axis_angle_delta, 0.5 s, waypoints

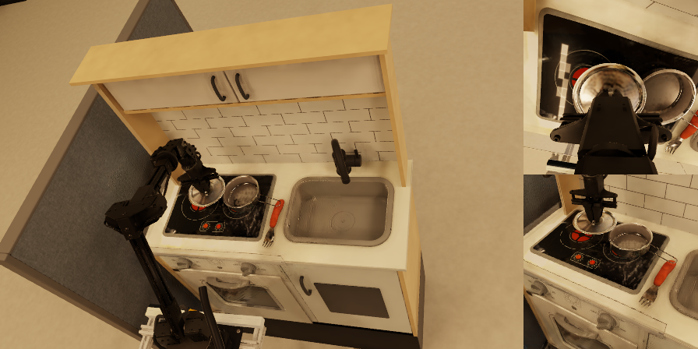R 370 82 67, 0 0 -100, 25 -97 0, 6. Camera -214 -495 931, 54 38 -75, 20 -93 -32

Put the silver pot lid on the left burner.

position: -0.4 3.6 -1.8; rotation: 0.01 -0.06 -1.00 11.8; gripper: 0.0
